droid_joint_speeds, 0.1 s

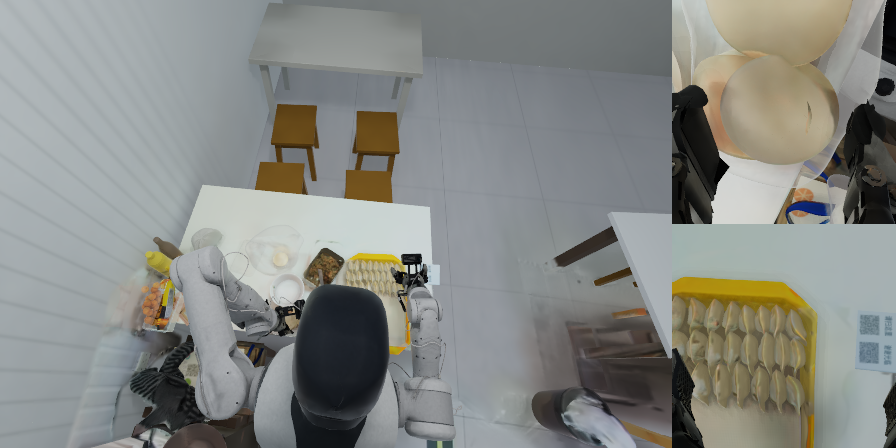R joints -88 -73 92 -126 -74 1 65, 461 -258 217, 81 9 -58, 13 -99 3, 120. L joints -29 -65 82 -129 2 22 5, 229 189 78, 16 -31 -94, -93 -35 -4, 74. Camera 30 -1 1364, 46 3 -89, 10 -99 2

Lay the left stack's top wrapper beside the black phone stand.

[0.00, 0.00, 0.00, 0.00, 0.00, 0.00, 0.00, 0.00, 0.06, -0.01, -0.01, 0.05, 0.00, 0.01, 0.01, 0.38]
